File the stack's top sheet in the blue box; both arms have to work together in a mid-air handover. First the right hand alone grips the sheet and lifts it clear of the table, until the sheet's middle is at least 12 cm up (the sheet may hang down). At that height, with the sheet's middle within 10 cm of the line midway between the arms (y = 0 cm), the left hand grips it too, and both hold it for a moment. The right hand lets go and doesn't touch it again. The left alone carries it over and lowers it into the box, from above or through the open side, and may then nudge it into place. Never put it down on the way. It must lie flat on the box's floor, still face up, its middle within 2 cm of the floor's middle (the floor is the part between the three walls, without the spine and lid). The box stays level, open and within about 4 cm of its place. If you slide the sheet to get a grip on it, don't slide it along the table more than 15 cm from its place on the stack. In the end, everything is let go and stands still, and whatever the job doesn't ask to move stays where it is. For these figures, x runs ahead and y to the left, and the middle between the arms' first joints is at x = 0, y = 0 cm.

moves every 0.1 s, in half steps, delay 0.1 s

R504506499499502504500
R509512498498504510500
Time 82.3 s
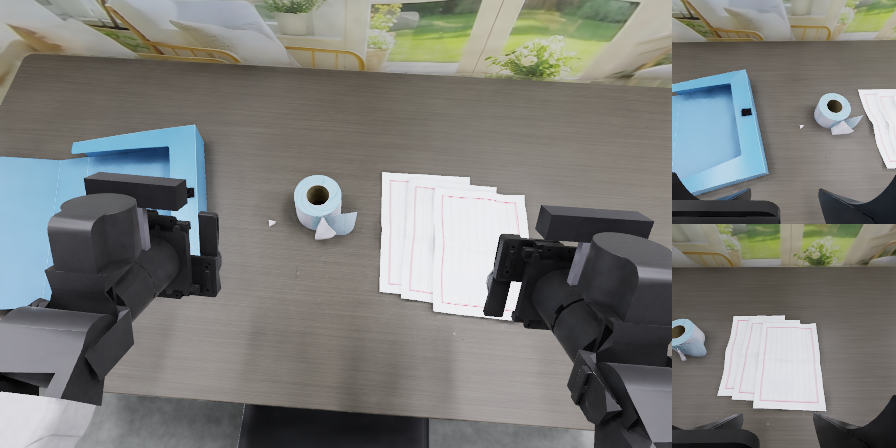C564 R558633294505566575600500493074 L449636303510568573599498488074

R517526496495506521500
R526542494493510531500
R529560492490512543495
R523576491487510548495
R518584492483508554495
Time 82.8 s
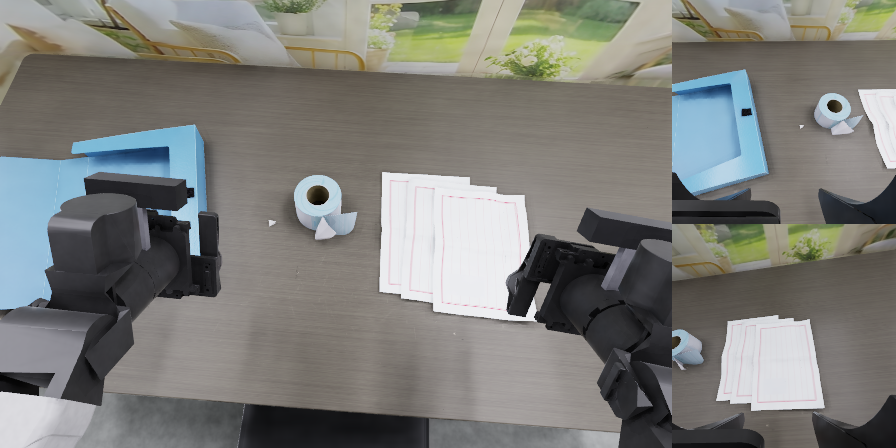C564 R567636293502567574597515483066 L449636303510568573599498488074

R516582493485508556500
R514576493487508556500
R514572493489508557500
R514570493489508557500
R514570493489508557500
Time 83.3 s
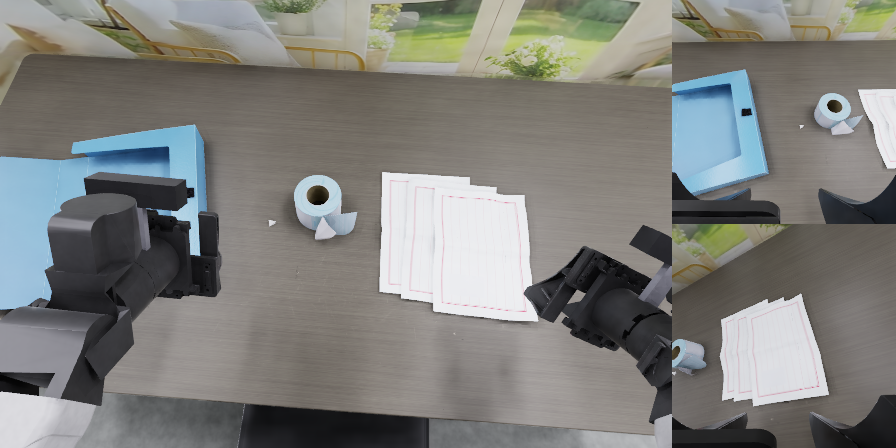C564 R575648292488571570586542472065 L449636303510568573599498488074

R514572491489510557495
R515570489491510557495
R515568489491512557494
R515566489491512557500
R515562489491510555500
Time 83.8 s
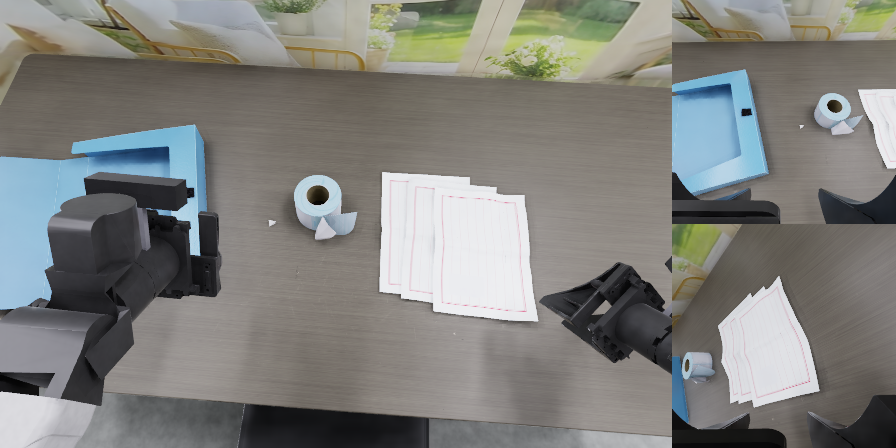C564 R583660291473569567567564461058 L449636303510568573599498488074

R511554490492510552500
R508538494494508542500
R507524497496506534500
R506516501499504531500
R504516499498504528500
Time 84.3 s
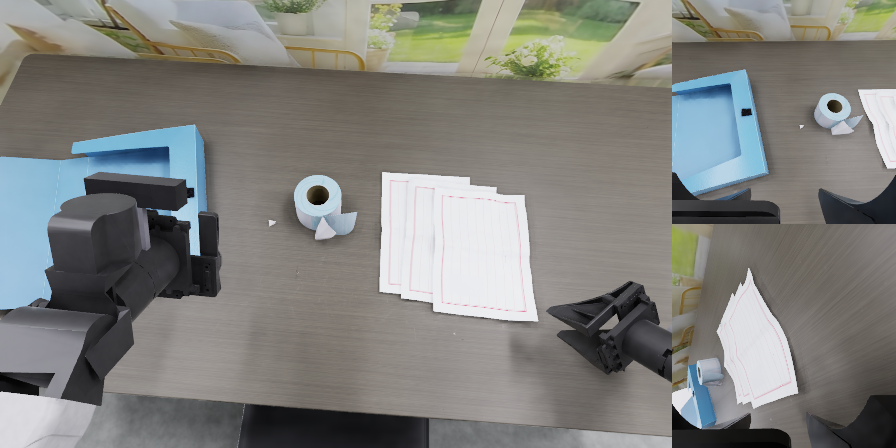C564 R587668290463564567549575456058 L449636303510568573599498488074

R499520494496506528500
R496520491494504527500
R494514492493504523500
R496516493493504523495
R498516491493504523495
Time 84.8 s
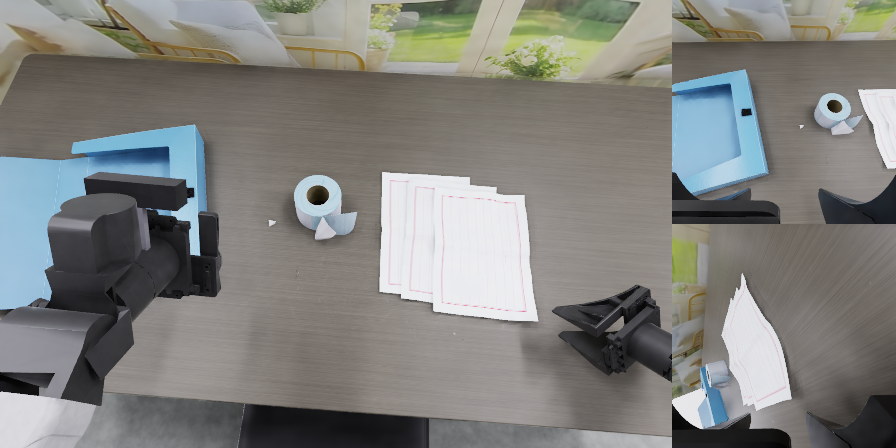C564 R589671290459561567542578454057 L449636303510568573599498488074

R497516493495504521500
R496514493493504519500
R491508494494502515500
R489506493495502513500
R491506494495502513500
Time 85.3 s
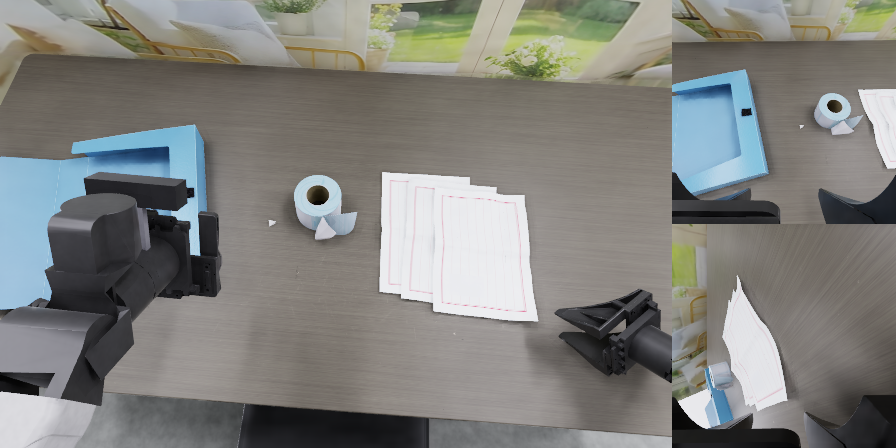C564 R590672290458560568538580453053 L449636303510568573599498488074

R491506494495502513500
R491508494495500511500
R495506497498500508500
R497500497
hold
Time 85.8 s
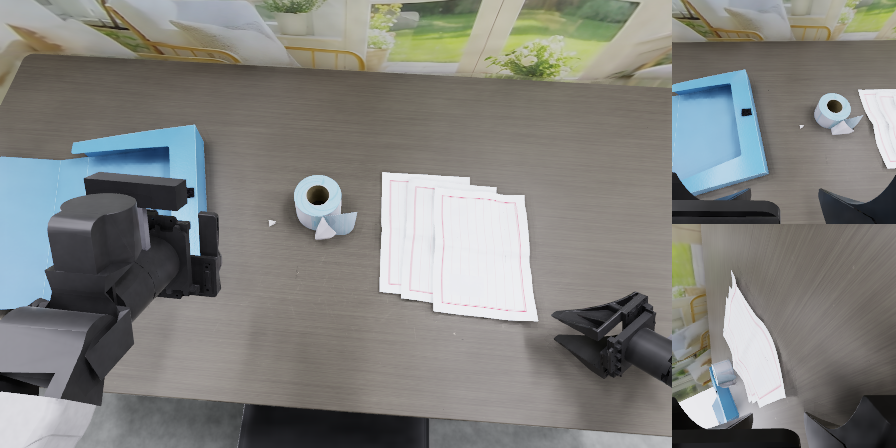C564 R589673289454559566533581451053 L449636303510568573599498488074

hold
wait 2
R499514504
R496530507
R489538520
R479546528
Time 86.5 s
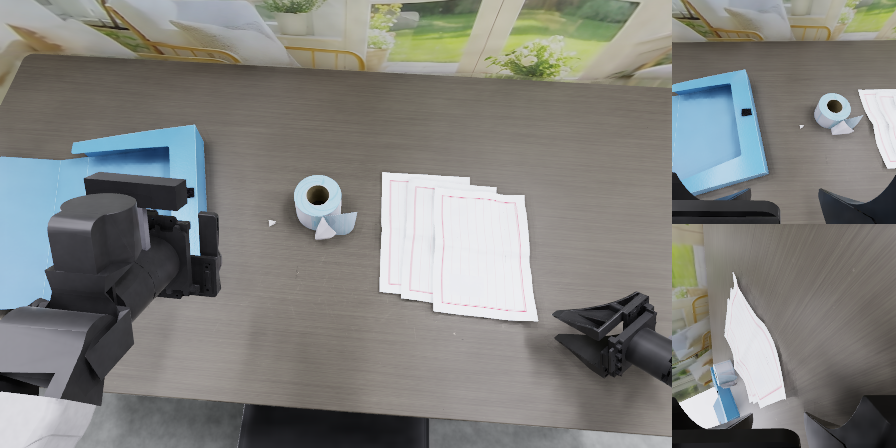C564 R590674290455559568533581452053 L449636303510568573599498488074

R469538538
R465526545
R471516545
R476514540
R486518525497504497500
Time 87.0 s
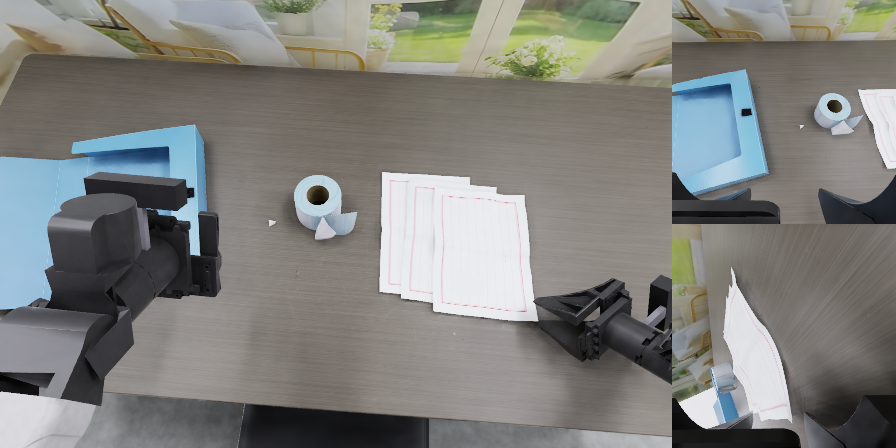C564 R584677297453557567533582453053 L449636303510568573599498488074

R490520518495504497500
R489522514495504497500
R490522508495504497500
R491524504495502497500
R496524499493502496500
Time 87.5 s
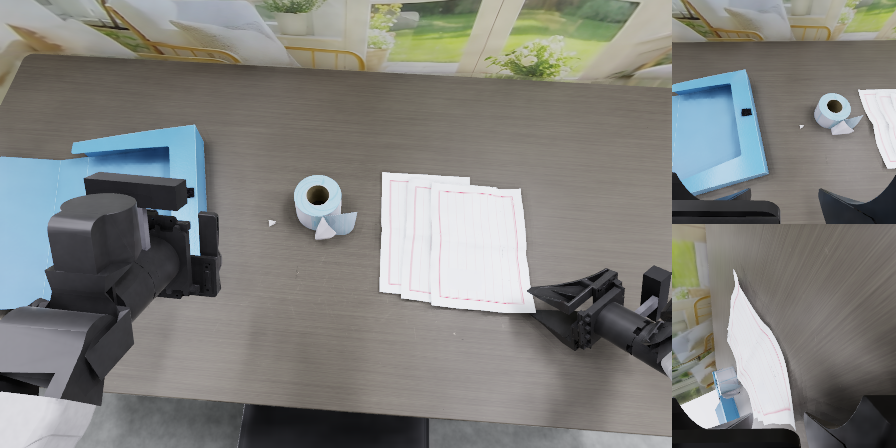C564 R583677300454557568532582453053 L449636303510568573599498488074

R499526496495502497500
R499528494495502497488
R500532492495502497488
R500532490495500497488
R500534490495500497500
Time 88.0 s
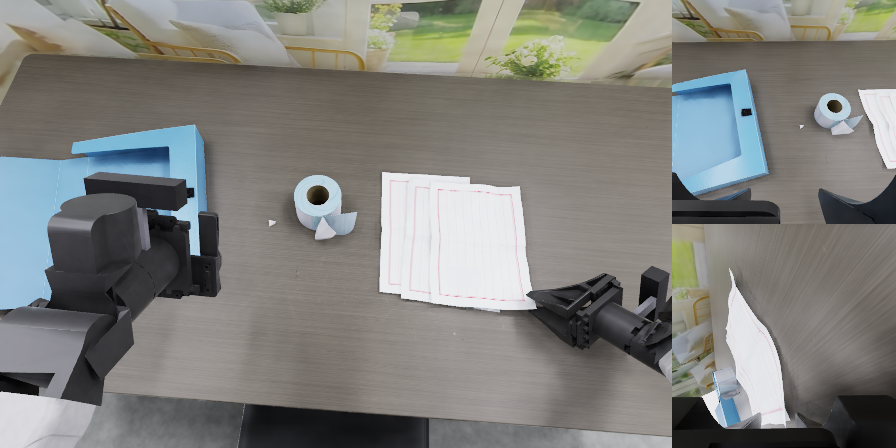C564 R583678300454557568532582453039 L449636303510568573599498488074

R502532490495500497487
R503532488495500497500
R505530489495500495486
R503528488497500495500
R502524490497500495486
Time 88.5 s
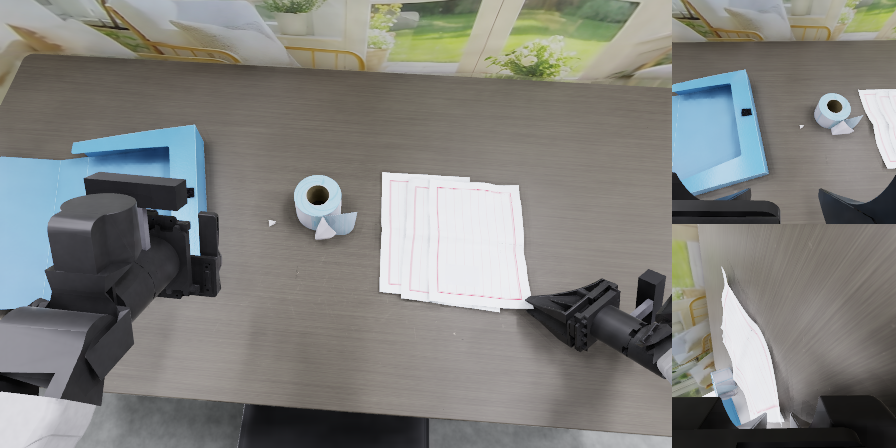C564 R583680299454557568531582452012 L449636303510568573599498488074

R500524490
R500522492497500495492
R500522492
R499520494497500495490
R503514497497500495491
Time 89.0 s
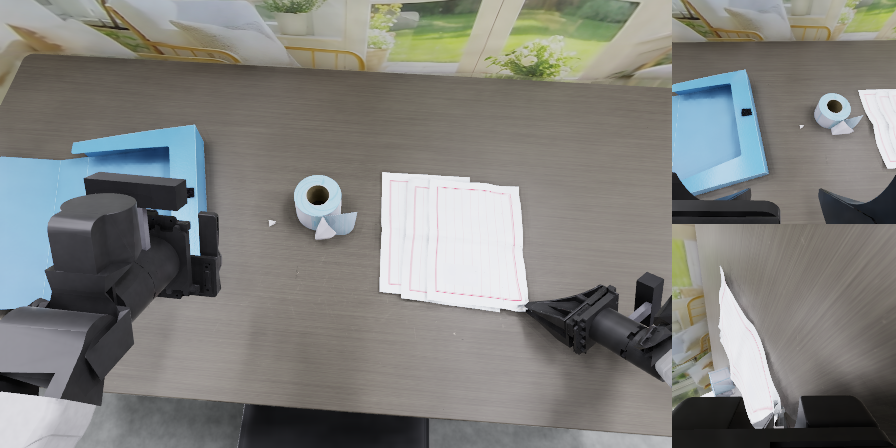C564 R583682298454558567532581451009 L449636303510568573599498488074

R504506499499500498491
hold
hold
hold
hold
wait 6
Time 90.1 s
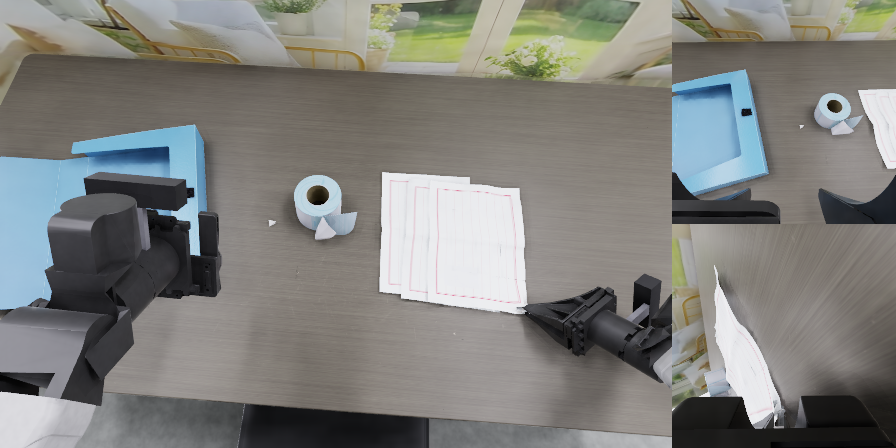C564 R583683298455559567533581451009 L449636303510568573599498488074

hold
hold
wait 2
R496500499500500500514
R496500499500500500511
R499494506500500500525
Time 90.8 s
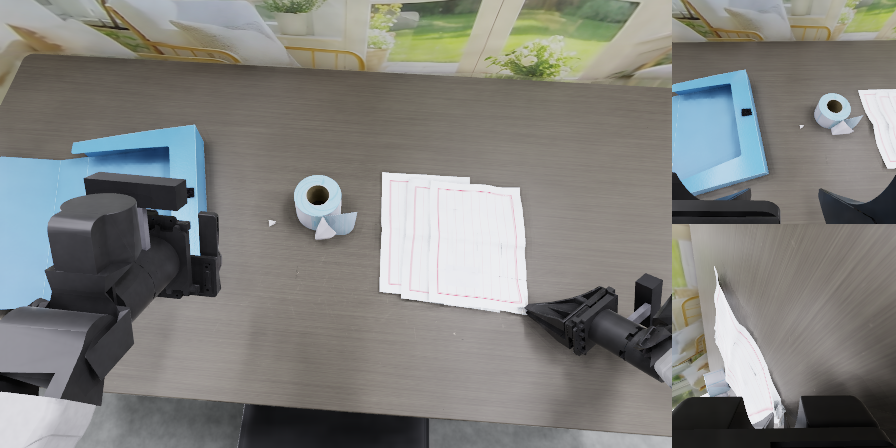C564 R583682298454558567533581452022 L449636303510568573599498488074

R499492512498500500511
R499490514498500500522
R497494512497502497512
R497498512499502496516
R498504510497502495507
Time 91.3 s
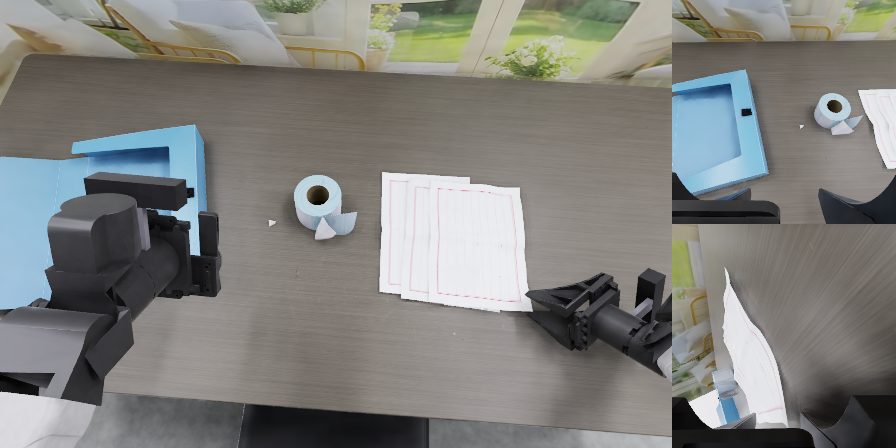C564 R583680300453557568530582452047 L449636303510568573599498488074

R494504517497502493506
R489508520498500491500
R485508527498500491500
R482508533500498490500
R481508530503496488500
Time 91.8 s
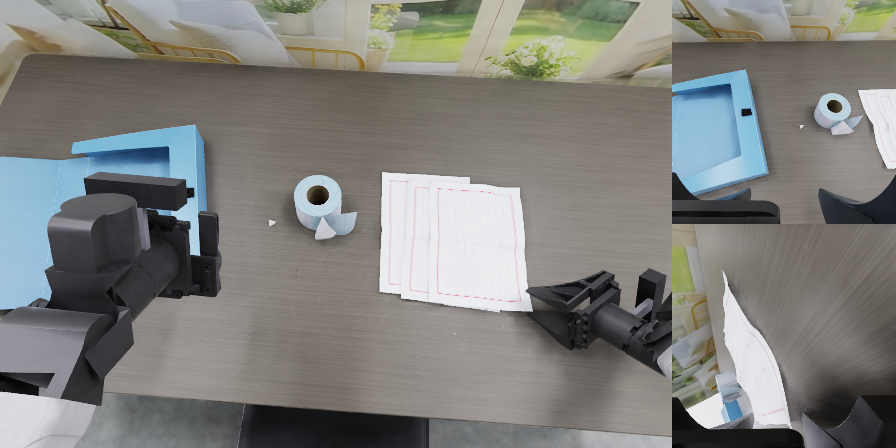C564 R583679301454558567528582449052 L449636303510568573599498488074

R484510525503496488500
R486514517502496492500
R487516511501496494500
R488518509502496492490
R490522508502496492490
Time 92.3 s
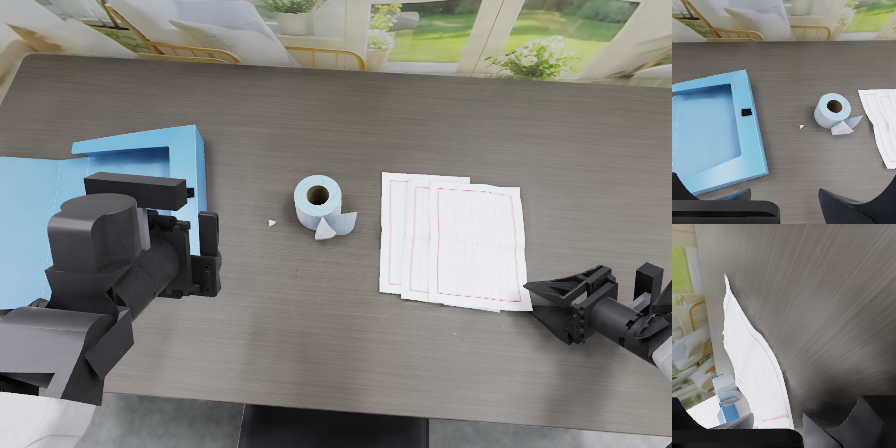C564 R583679303455559567530581449048 L449636303510568573599498488074

R491522504501496494486
R492518498
R495522495500498498486
R496520493
R496518493502498499487
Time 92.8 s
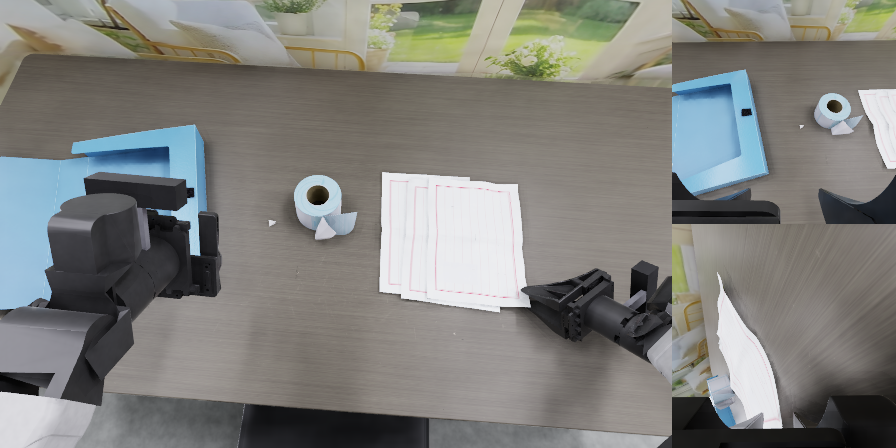C564 R582682303456560567532580449019 L449636303510568573599498488074

R493514494
R493512494502498499487
R495510497
R494508499502498500495
R494506499
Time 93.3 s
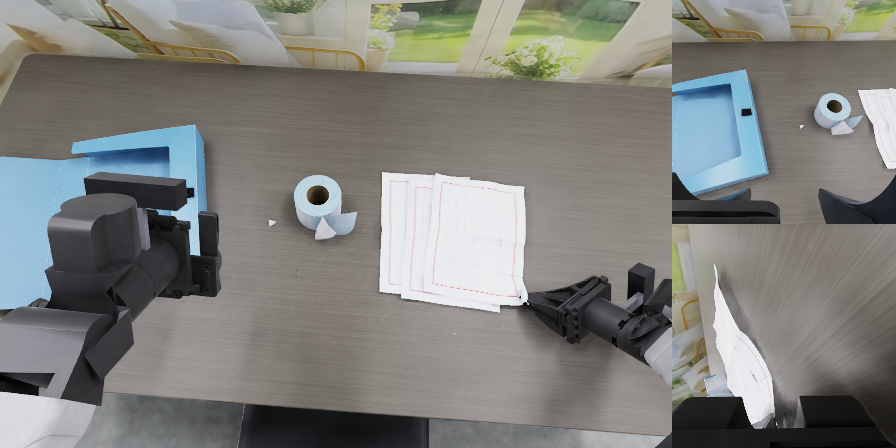C564 R582683303455560567532580450010 L449636303510568573599498488074

R494506499
R494504499
R496502499
R496502499
R496502499500500500490
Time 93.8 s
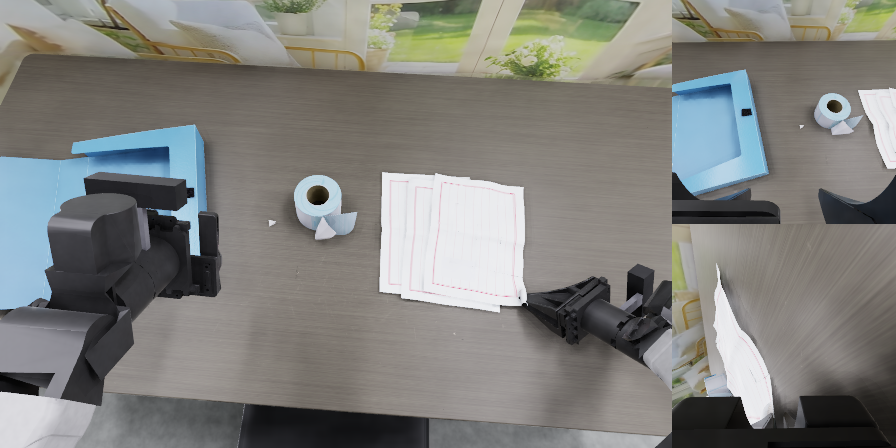C564 R582683303455559567533581451010 L449636303510568573599498488074

R498502500500500500490
R499502498498500500491
R500502498498500500492
R500502498496500499492
hold
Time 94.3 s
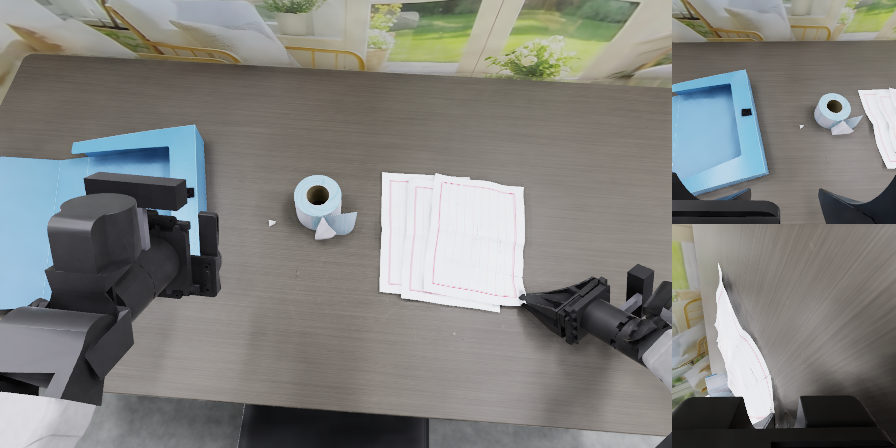C564 R582683303455558568533581452009 L449636303510568573599498488074

hold
hold
hold
hold
hold
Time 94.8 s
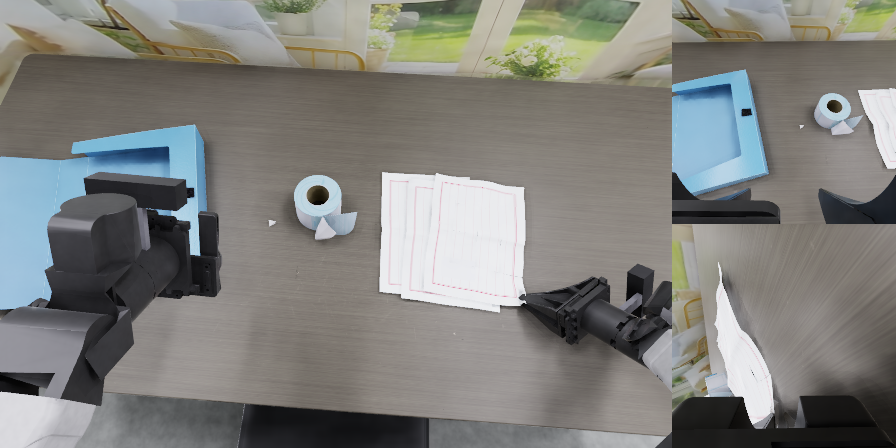C564 R582683303455558568533581452009 L449636303510568573599498488074

hold
hold
hold
hold
hold
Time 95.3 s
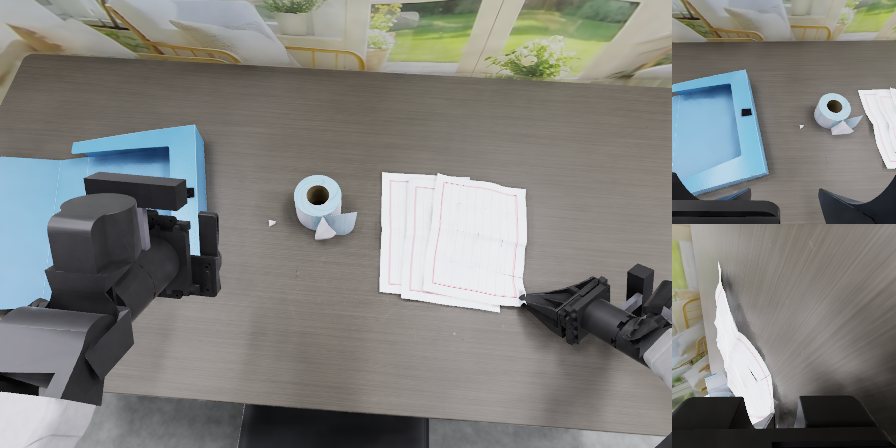C564 R582683303455559567533581451009 L449636303510568573599498488074

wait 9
R500496500502498499492 L504496501501498496500
R500492500505496495492 L510494502500496490500
R498482501513492489492 L522484503501494480500
R498470501521486482492 L534476506501490467500
R497454503528480476492 L544466506502488457500
R497440505536476469492 L552464508501486451500
R492420508540476468492 L555462509502484447500
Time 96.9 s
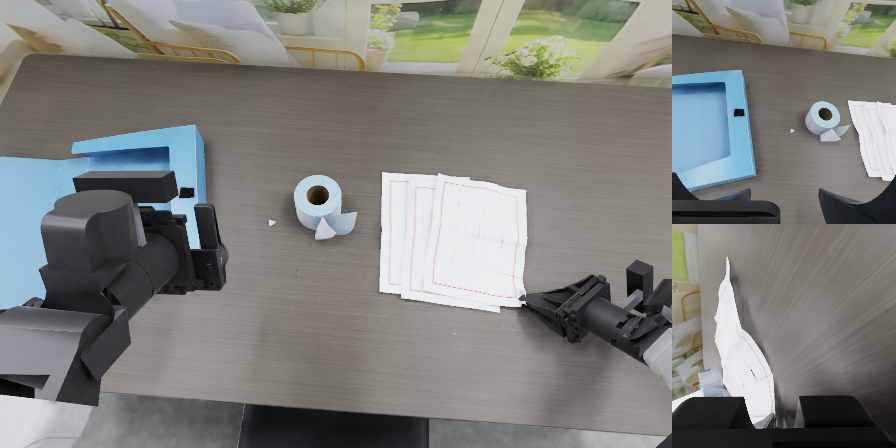C564 R582682302455559567544580459007 L454632304516565574598482494074

R489402512542476471493 L557462509503484445500
R483384521540480479493 L555460509502484447495
R477372528536482486493 L554458506504486449495
R479380528530486493493 L546462505504488458500
R478374532527490500493 L544462504505490460500
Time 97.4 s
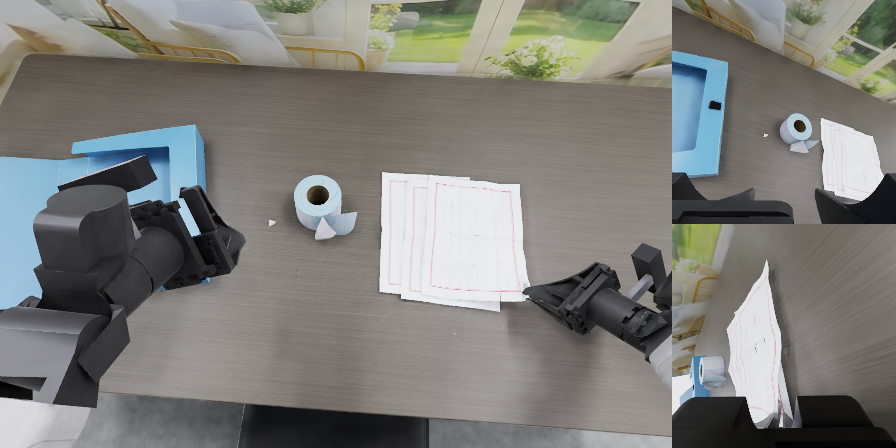C564 R579671304457557570558577473007 L462628305525559577590456504070

R474368533525494506493 L542466506503490462500
R466358533522496509493 L542470504503490462500
R470378524521496509493 L533482501501494471500
R465376525519498517493 L533484501501494471500
R462374524515500524493 L533488500499494469500
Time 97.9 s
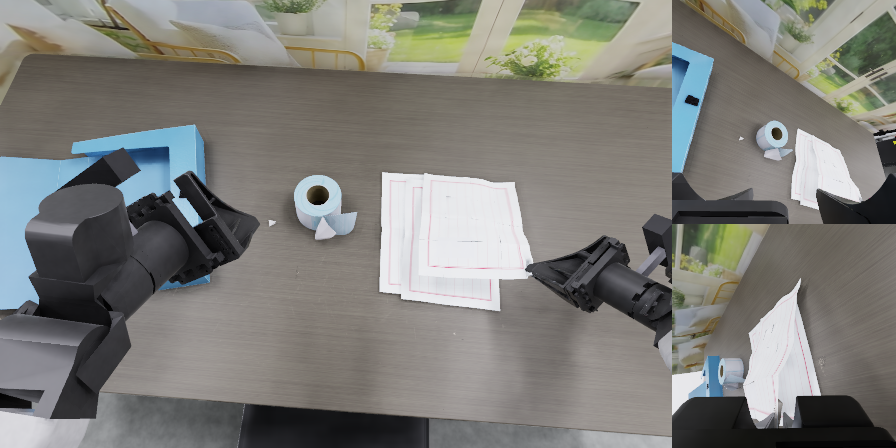C564 R576658309456554572558578477007 L468622307530551581580440508070

R455368526512500529493 L537488498498492467500
R444356530513500534493 L541488499497492462500
R436352526512502538493 L543484502499490461500
R434356519511502540493 L539484501498490463500
R427360512511504540493 L539484501498490463500
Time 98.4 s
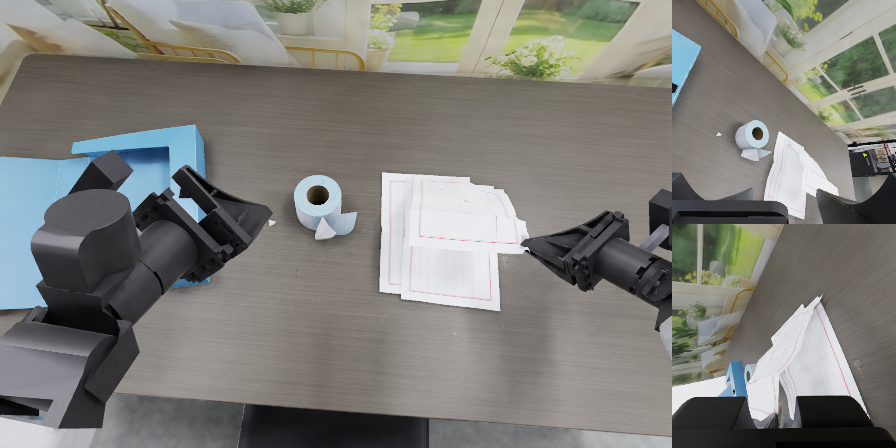C564 R569646315452550572544585471007 L474619307535544583566426512070

R420362508512508538493 L536480504498488463500
R421366506515508534493 L534482504498488463500
R416376499514512530493 L532484505498488465495
R417390493512516527493 L530484505500488465495
R416400491510520527493 L529484507500486465500
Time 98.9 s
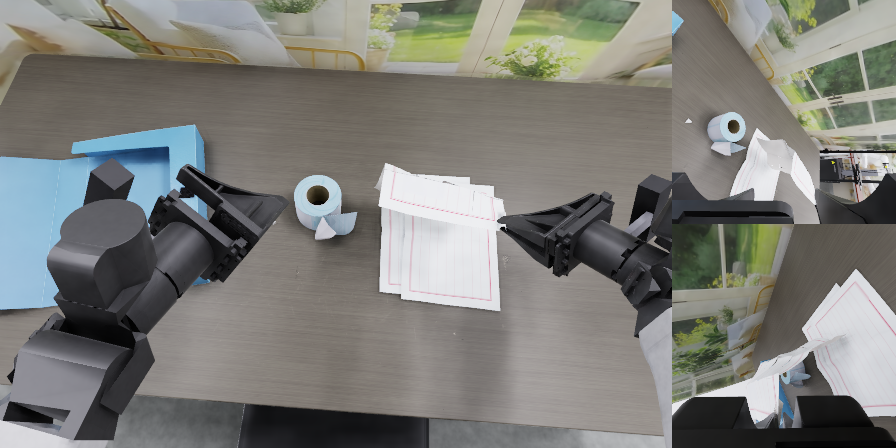C564 R555632316451544575527590465007 L482615307539536585549414514062

R440414492511514521493 L521490505500488473500
R442412495513516522494 L519490507498490473500
R440412494513518522493 L517488506498488473500
R431414488511518521493 L519490505498488473500
R437414487514512520493 L518494502499492477500
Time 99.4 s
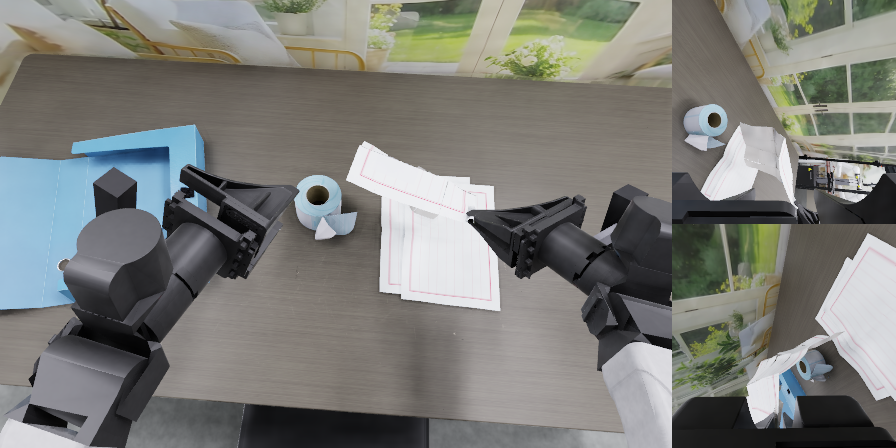C564 R542626315456542579514590459007 L486611308539529587533407516065

R449414490516512518493 L512498503498492483500
R462424489514512518494 L507500504499494487500
R462432487512510517493 L506504501498494489500
R460432485513506515493 L506506499498496491500
R464432485515504514494 L504510499497496493500
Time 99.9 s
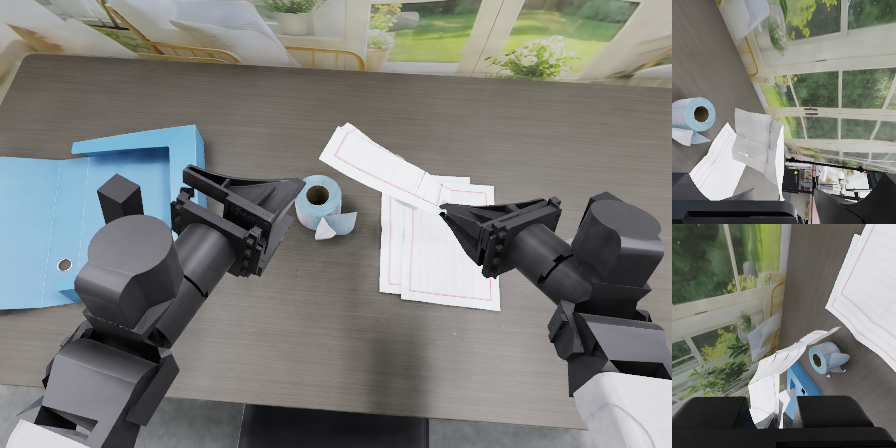C564 R534621315461541583505591458007 L488609309538526589526405516065

R473436485515504514494 L504510499497498493500
R477438484516502512494 L504512499
R475440484516500512494 L502514499
R474438481516498512494 L503514497
R472438481516498512493 L503514497
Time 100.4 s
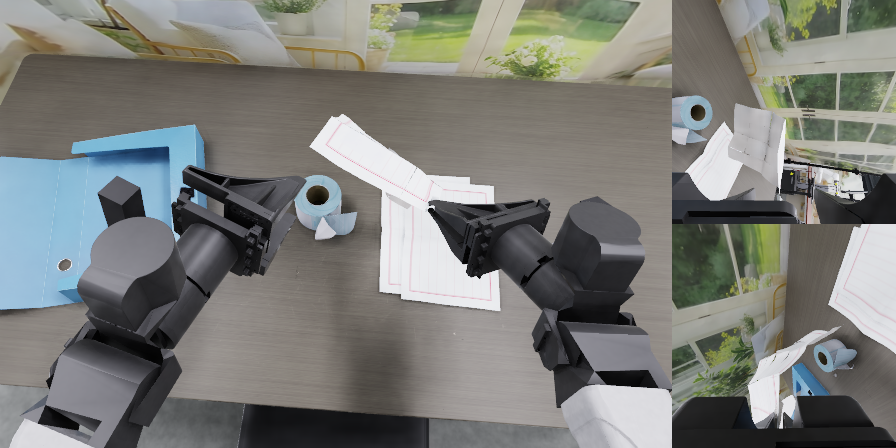C564 R531619316465541584501590457007 L489609309538524589523404516065

R478440480516496512494 L503512497
R482442481516496512494 L502506499
R486446482516494510494
R486446480516492510494
R484446480518492510494
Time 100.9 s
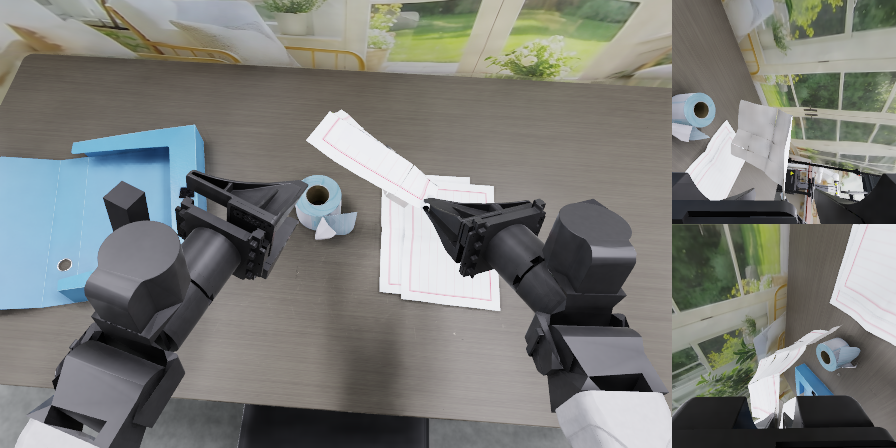C564 R530618316466540585499590457007 L489610309538525589522404518065

R484446480518490510494
R486450482517490508493
R486462489513492505494
R491482494505494503494
R496498499
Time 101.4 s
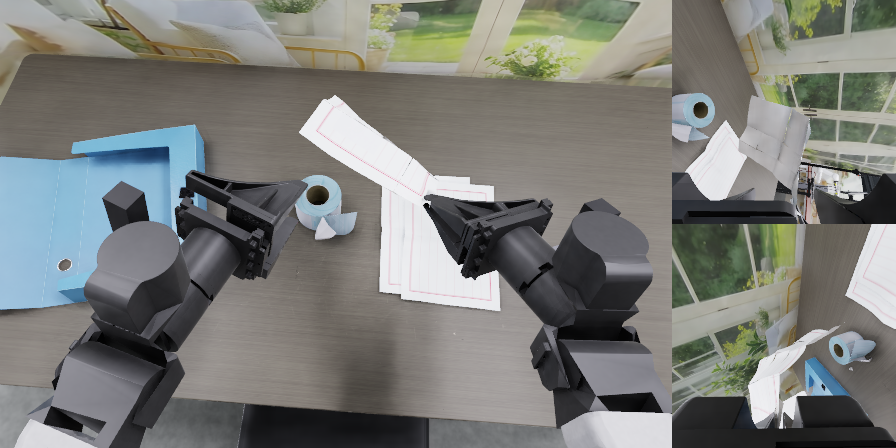C564 R528611313462532587497594465007 L489610309538525589522404518065

R498506500
R502506500
R501506502
R503506503
R503506503
R501506502
R503506503
R503506503
R503506503
R501506502
R501506502
R501504502
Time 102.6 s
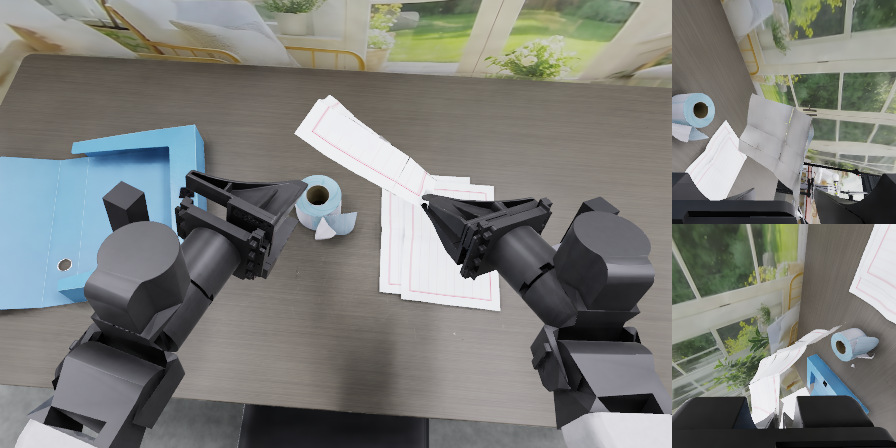C564 R527611313461532587497593464007 L489610309538525589522404518065

hold
hold
hold
R500496500
R500494500
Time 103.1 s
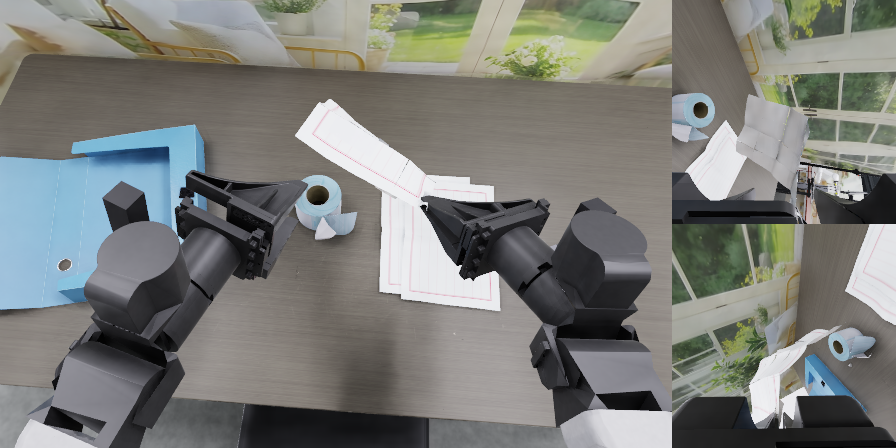C564 R528612313462533586497593463007 L489610309538525589522404518065

R500494500
R502496500
R500496500
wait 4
L501496513501504504500
L504490526504506509500
L510478552508514518500
L516464574513522526500
L511462560511518521500
L510474552510518521500
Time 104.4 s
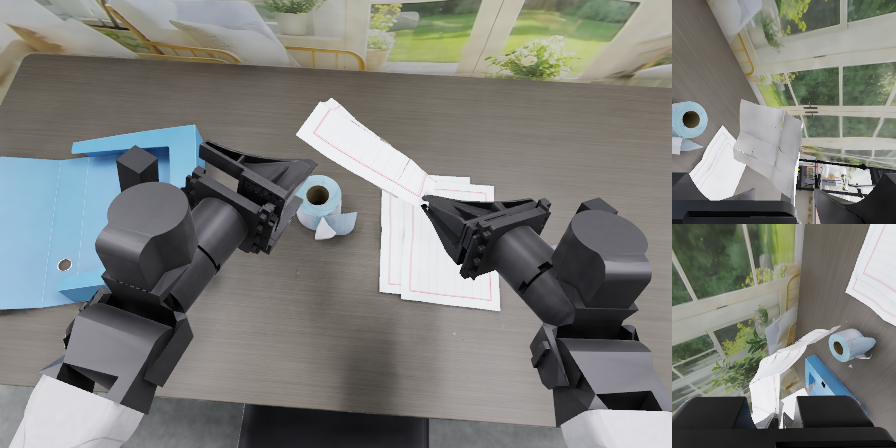C564 R528612313462533586497593463007 L491607319542525587532406512065

L515486541506518520500
L515492542504516517500
L513502542501510513500
L511510533498506508500
L511508531499504506500
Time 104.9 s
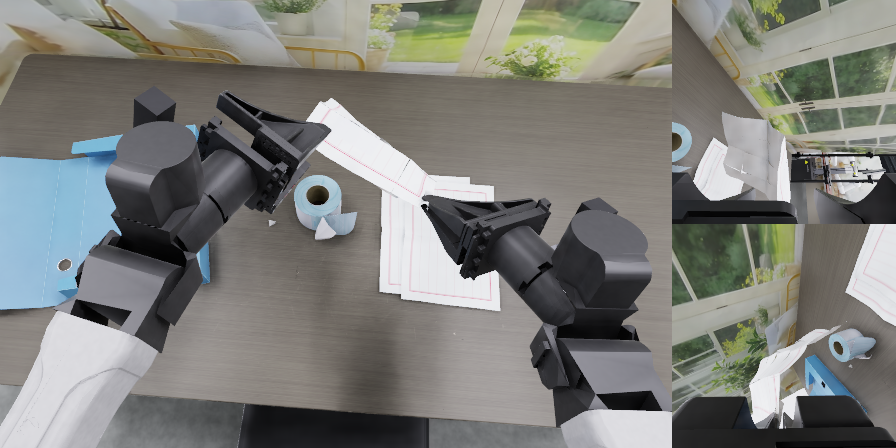C564 R528612313462533586497593463007 L494606326546525585540408506065

L510506527
L507502524
L507498522500502500495
L509494525502502500495
L511492525
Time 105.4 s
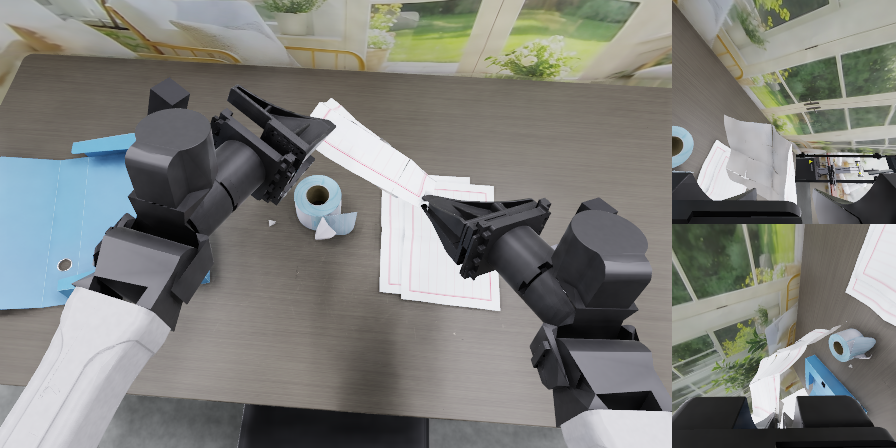C564 R528612313462533586497593463007 L495608330546528584541409507057

L510492521
L507490516502502499490
L506488512504502499490
L506486512
L506486512
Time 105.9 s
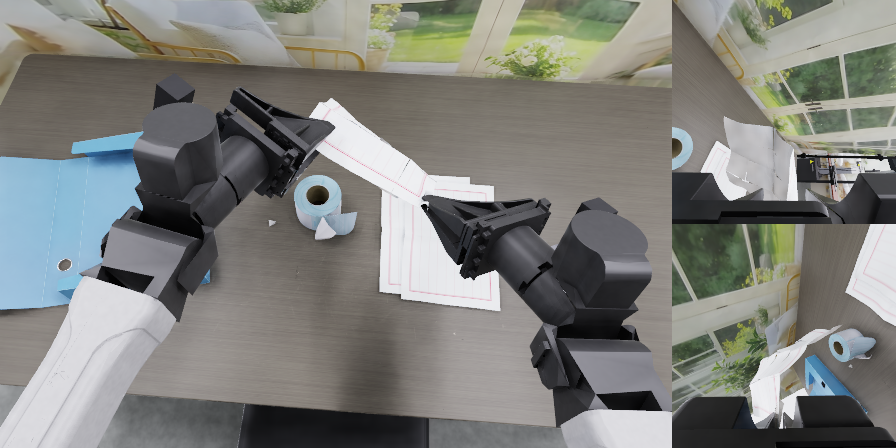C564 R528612313462533586497593463007 L496609331546528584541409508051

L506486512
L504488509
L503490505
L501494502502500500486
L500496502500500500486
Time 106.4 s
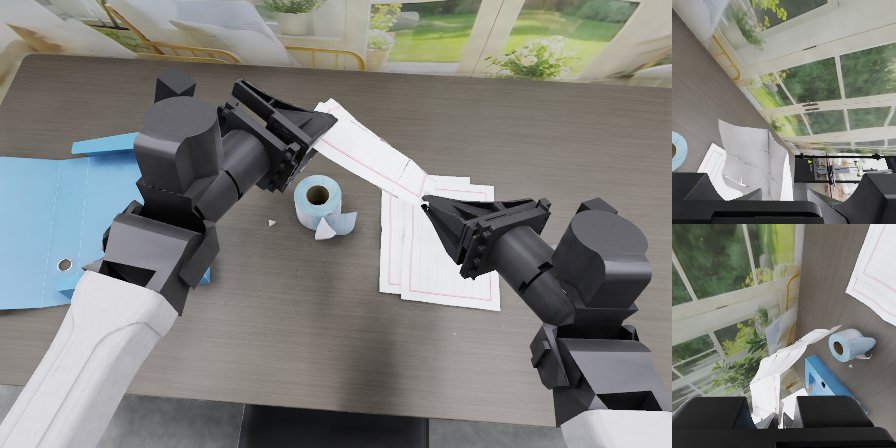C564 R528612313462533586497593463007 L496607332547526584541409506040

L500500500500500500486
L500502500498500500494
L500504500498500501485
L500504500
L500504500498500501488
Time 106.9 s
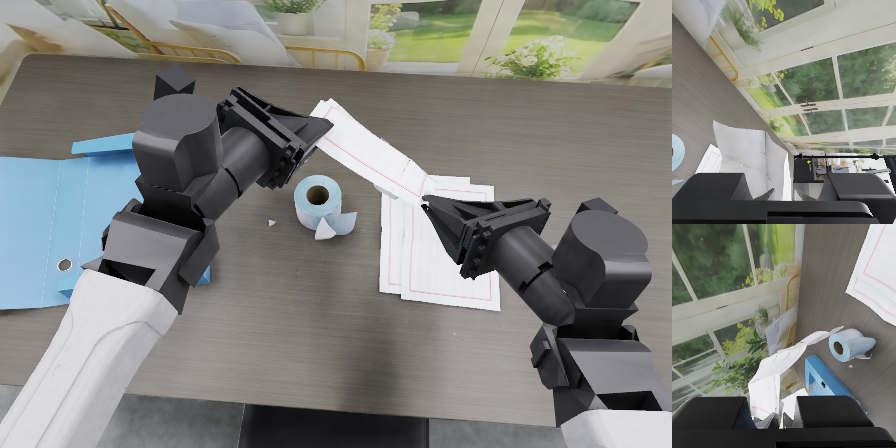C564 R528612313462533586497593463007 L496607333547526585541409505012

L500504498
L500506498498500500492
L500506498
L500506498
L500506498
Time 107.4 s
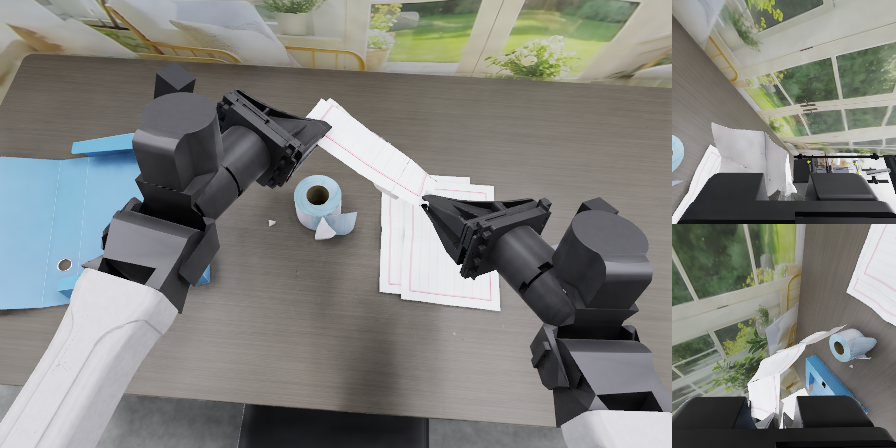C564 R528612313462532586497593464007 L496606333547526585541409505008

L500506498
L500506498
L500506498498500501492
L500506500498500501492
L500506500498500501492
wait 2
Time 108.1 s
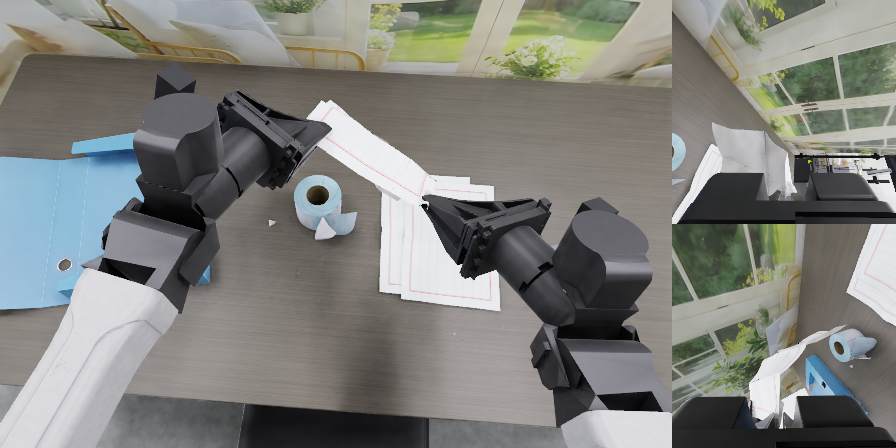C564 R528612313462532586497593464007 L496607333547527584541409506008

hold
hold
hold
hold
hold
